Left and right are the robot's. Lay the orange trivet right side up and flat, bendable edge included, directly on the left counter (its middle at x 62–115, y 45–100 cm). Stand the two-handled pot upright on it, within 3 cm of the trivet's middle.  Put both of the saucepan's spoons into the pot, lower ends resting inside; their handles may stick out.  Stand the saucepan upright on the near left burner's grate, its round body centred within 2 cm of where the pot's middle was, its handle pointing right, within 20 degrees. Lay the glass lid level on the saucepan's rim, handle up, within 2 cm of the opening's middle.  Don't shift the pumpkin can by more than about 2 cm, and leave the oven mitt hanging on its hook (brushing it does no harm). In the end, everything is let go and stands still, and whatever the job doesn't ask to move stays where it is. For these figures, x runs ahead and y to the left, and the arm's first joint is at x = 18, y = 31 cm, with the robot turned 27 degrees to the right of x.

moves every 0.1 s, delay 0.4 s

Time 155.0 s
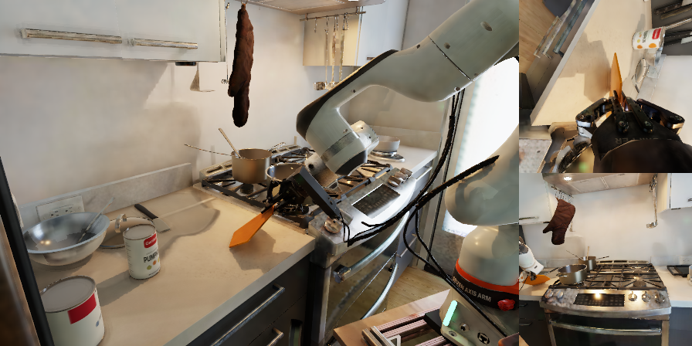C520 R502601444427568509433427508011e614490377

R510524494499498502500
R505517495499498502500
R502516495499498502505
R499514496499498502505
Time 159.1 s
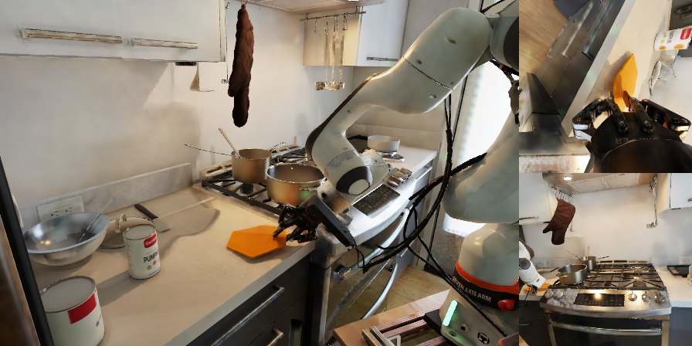C520 R512621442429570508431428508028e607489386

hold
R510499500500500498506
R520498498500500496506
R530488497499500491508
R537478494499500487500
R530459496501496485500
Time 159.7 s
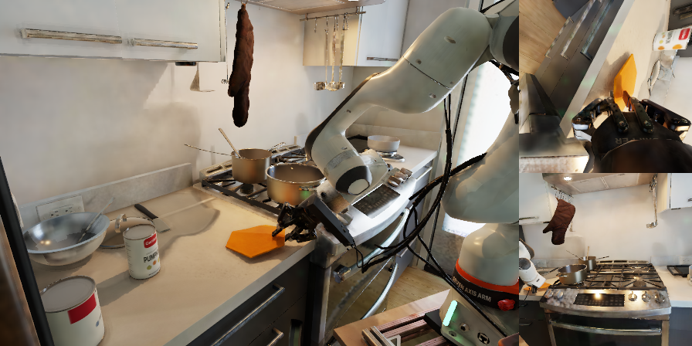C520 R511620442428569508431428508028e608489386

R521444498505493485500
R513445502508487489500
R510453504509483492500
R510467506509479494500
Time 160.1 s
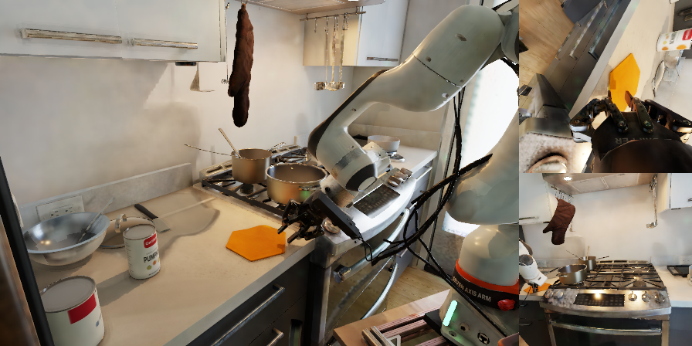C520 R517618443433574504426433508037e612489383

R509478508508478495500
R505483509508476496500
R500484512508474497500
R498485514508473497500
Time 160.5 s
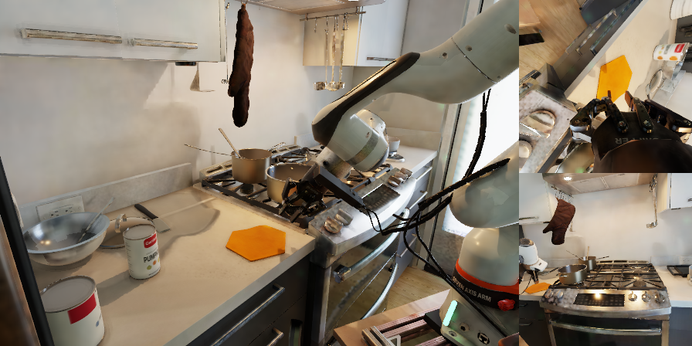C520 R518603445441581501420441491037e622490371

R496487514508472498500
R495489514507472498500
R495490514507472498500
R495490515507472498500
